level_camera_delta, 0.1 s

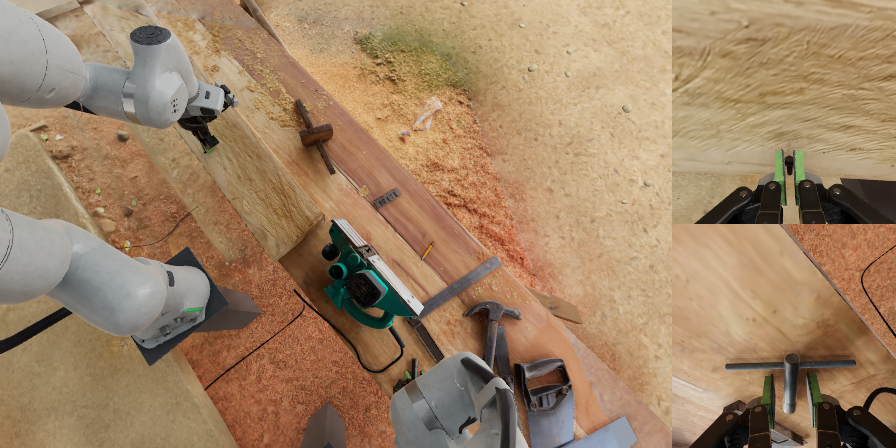R 195 862 -134, 1 96 29, -100 0 3, 32. L -357 790 468, -7 100 -7, 70 -1 -71, 10. Camera 878, 0 96 29, 100 0 0

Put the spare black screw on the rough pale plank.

R500500500500500500499 L496511515500503501490
